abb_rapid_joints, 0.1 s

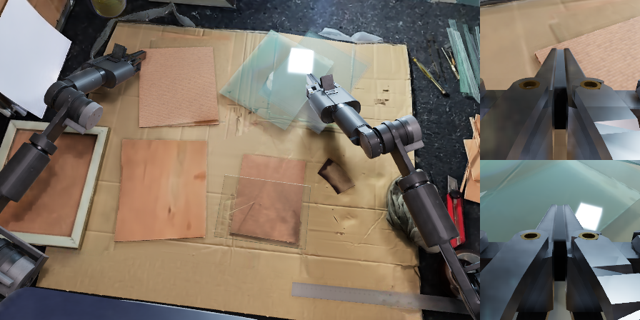R joints -58 77 56 -72 20 36 8, 752 -129 36, 79 32 -52, 38 -93 0, 0. L joints -109 -85 115 -81 -2 42 -13, 771 319 27, 79 -21 -57, -25 -97 0, 0. Camera 49 -49 975, 43 6 -90, 14 -99 0
T_ROB_R: MoveAbsJ [-57.7,77.5,56.1,-72.3,19.8,35.9,8.3], vmax, fine, tool0;
T_ROB_R: g_MoveTo 0.0;
T_ROB_L: MoveAbsJ [-109.3,-84.6,114.5,-80.9,-2.2,41.8,-12.6], vmax, fine, tool0;
T_ROB_L: g_MoveTo 0.0;

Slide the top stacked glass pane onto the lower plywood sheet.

T_ROB_R: MoveAbsJ [-57.8,78.3,55.8,-72.3,19.1,35.9,8.2], vmax, fine, tool0;
